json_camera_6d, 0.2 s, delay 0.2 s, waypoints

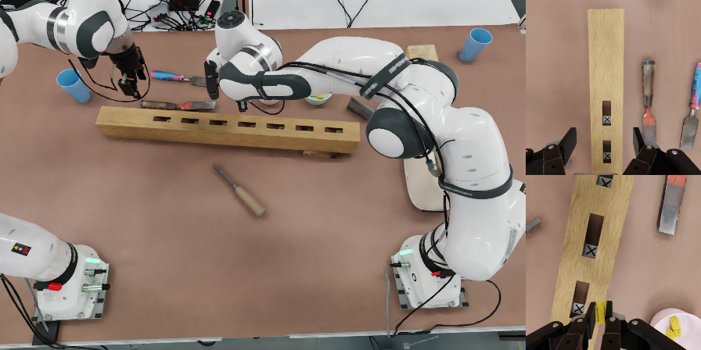R -69 -226 1132, 2 41 91, -17 -90 40, 16. L -375 -268 1046, 0 43 90, 8 -90 43, 70. Camera 1073, 1 -43 -90
{"right": {"position": [-0.069, -0.226, 1.132], "rotation": [-0.985, 0.166, -0.054, -0.174, -0.898, 0.404], "gripper": 0.016}, "left": {"position": [-0.375, -0.268, 1.046], "rotation": [-0.996, -0.076, 0.036, 0.084, -0.900, 0.428], "gripper": 0.070}}

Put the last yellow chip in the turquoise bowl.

{"right": {"position": [-0.023, -0.247, 1.140], "rotation": [-0.992, 0.115, -0.056, -0.128, -0.896, 0.425], "gripper": 0.000}, "left": {"position": [-0.375, -0.269, 1.046], "rotation": [-0.997, -0.075, 0.035, 0.083, -0.901, 0.426], "gripper": 0.069}}
